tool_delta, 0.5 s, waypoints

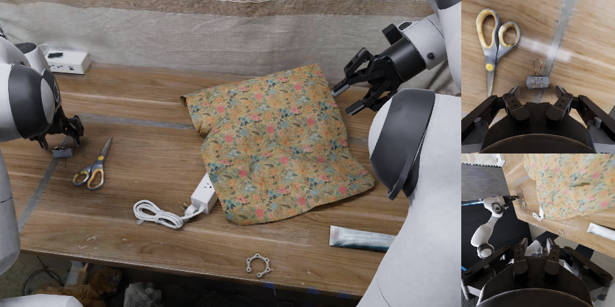R 237 600 678, -77 61 -18, 64 73 -23, 45. L -482 923 848, -1 100 1, -99 0 -14, 80. Camera 953, 0 75 66, 100 0 0

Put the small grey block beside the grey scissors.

R500500500500500500501 L507500402500501501500
